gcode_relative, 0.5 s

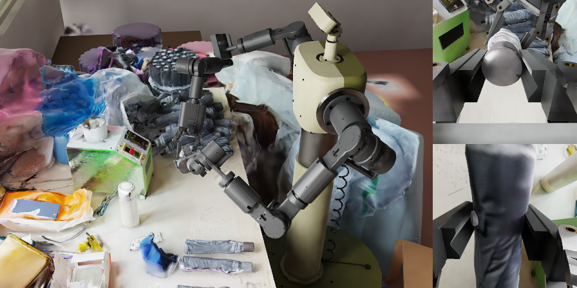R 493 -60 197, 21 49 -85, 98 -5 21, 43. L 488 31 253, 6 -86 -50, -95 -21 25, 31. Camera 533 1500 1315, -8 -82 -56, -99 10 0

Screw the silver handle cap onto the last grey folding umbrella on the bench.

T1 G91 G1 X0.4 Y-0.2 Z-0.1 A0.0 B0.0 C-0.1 S0.0
T2 G91 G1 X0.4 Y0.2 Z-0.9 A2.1 B-15.0 C-9.4 S0.0
